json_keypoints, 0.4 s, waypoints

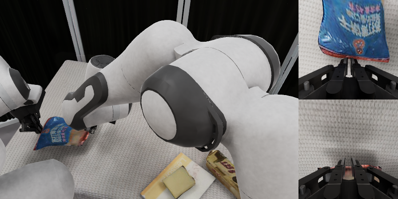R 397 280 65, 0 25 -97, -100 0 0, 13. L 354 475 58, 5 -15 -99, -97 -24 -1, 6. Camera -120 -48 819, 67 16 -72, 23 -97 0
{"right": {"points": [396.7, 249.4, 181.3, 413.6, 279.8, 65.3, 380.8, 279.8, 65.2]}, "left": {"points": [348.3, 492.2, 176.5, 341.7, 471.4, 57.8, 367.2, 477.7, 58.2]}}

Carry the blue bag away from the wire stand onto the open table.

{"right": {"points": [395.1, 314.5, 168.0, 411.5, 345.7, 52.1, 378.8, 346.3, 52.2]}, "left": {"points": [342.3, 534.4, 159.6, 333.0, 511.2, 41.5, 359.0, 516.1, 41.4]}}
